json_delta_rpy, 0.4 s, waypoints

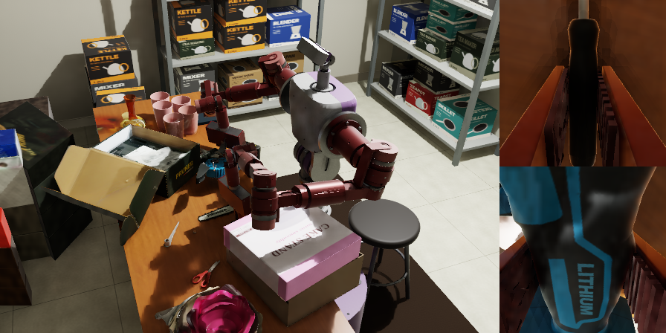R 247 -307 78, -17 -13 -98, 63 -78 -1, 36. L 325 40 29, -13 -3 -99, -25 97 1, 12. Camera 793 1409 1256, -29 -77 -56, -94 35 0

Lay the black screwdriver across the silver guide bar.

{"right": {"position": {"x": 5.7, "y": -0.4, "z": -0.4}, "rotation": {"roll": -0.5, "pitch": 0.0, "yaw": 1.9}, "grip": 0.21}, "left": {"position": {"x": 32.6, "y": -32.7, "z": 16.9}, "rotation": {"roll": -0.2, "pitch": -1.3, "yaw": 27.9}, "grip": 0.00}}
